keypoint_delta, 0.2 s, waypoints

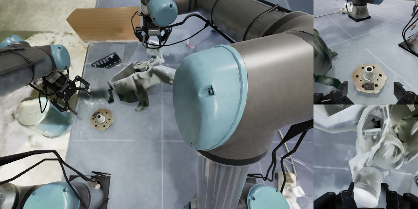R -20 612 546, 0 100 -1, -100 0 -5, 53. L -297 653 269, 61 66 -45, -59 0 -80, 87. Camera 748, -1 92 39, 100 1 0

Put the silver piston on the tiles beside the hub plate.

R497478503459501498539501503 L500500500497500496503500503
